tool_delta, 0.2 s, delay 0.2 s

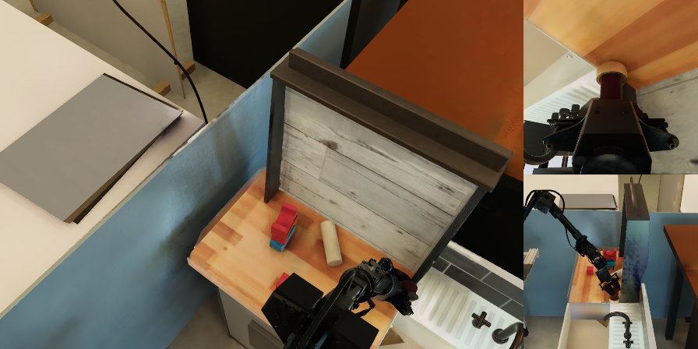R 262 789 278, 63 76 15, -24 0 97, 27. Camera 843, 0 83 56, 100 0 0

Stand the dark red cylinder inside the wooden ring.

R503500503500500500473
